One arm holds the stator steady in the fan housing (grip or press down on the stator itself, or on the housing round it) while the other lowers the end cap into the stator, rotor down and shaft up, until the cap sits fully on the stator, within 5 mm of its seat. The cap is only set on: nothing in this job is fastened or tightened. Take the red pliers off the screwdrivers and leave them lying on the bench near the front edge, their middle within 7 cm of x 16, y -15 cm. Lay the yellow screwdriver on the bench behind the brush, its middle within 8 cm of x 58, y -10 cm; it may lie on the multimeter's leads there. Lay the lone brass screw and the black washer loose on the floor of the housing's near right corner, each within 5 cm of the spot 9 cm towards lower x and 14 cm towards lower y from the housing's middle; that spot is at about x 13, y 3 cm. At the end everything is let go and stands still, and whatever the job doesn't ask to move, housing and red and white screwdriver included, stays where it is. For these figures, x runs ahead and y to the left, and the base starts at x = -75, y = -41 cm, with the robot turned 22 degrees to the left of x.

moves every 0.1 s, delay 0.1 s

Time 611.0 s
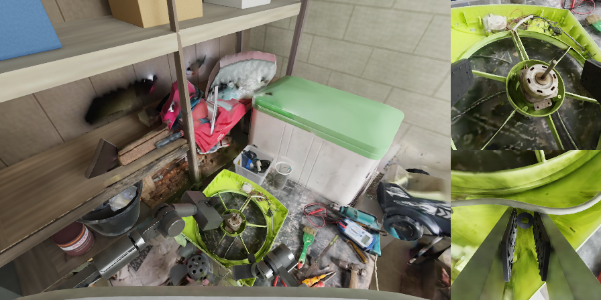C542 R526745335497594534599499512013e580657251 L499702383561564546559500420094e403649283 E500543

R500503501
R499503501
R499503501
R500503501
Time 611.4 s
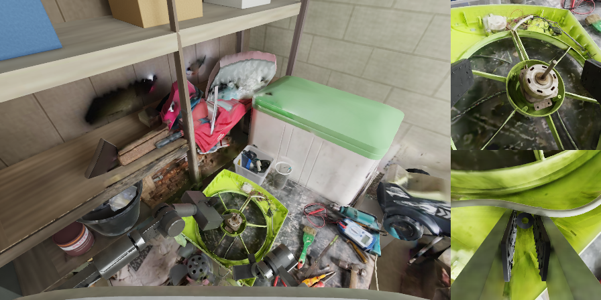C542 R526746336497594534599498512013e580657251 L499702383561564546559500420094e403649283 E500543

R500502501
R499502501
R499503501e503500506
R499503501e504500506
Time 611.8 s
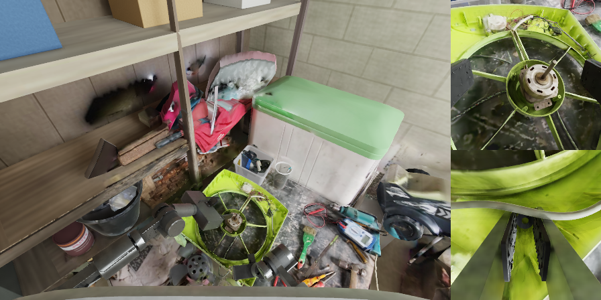C542 R526747336497594534599499512013e579656252 L499702383561564546559500420094e403649283 E500543

hold
hold
hold
hold
R500500500500500500514
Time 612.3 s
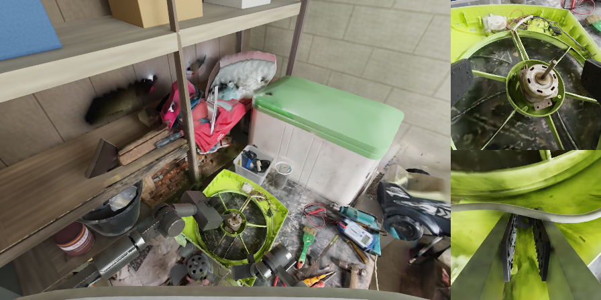C542 R526747336497594534599499512013e580656253 L499702383561564546559500420094e403649283 E500543

R500500500500500500509
hold
hold
hold
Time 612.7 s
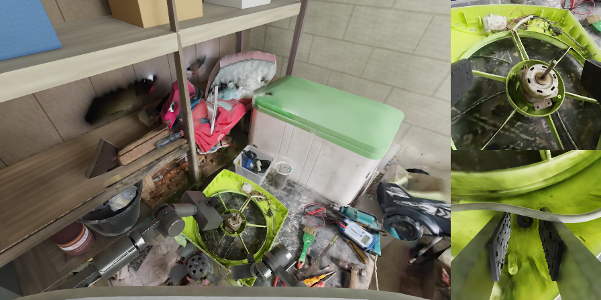C542 R526748336497594534599499512023e580656253 L499702383561564546559500420094e403649283 E500543

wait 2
R500491496
R501482493
R503470489500501500500
R506462486499502500500
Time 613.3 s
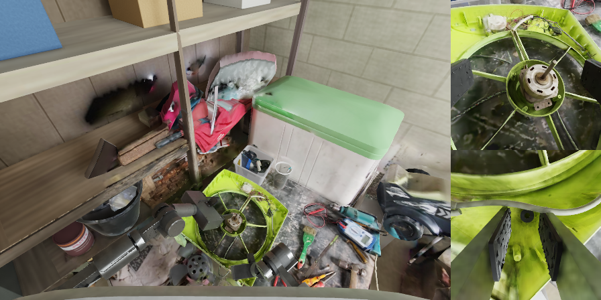C542 R525741334497594534599499512023e581657251 L499702383561564546559500420094e403649283 E500543

R516466485498509501500
R525472485497515502500
R528477485496517503500
R528480486496518503500
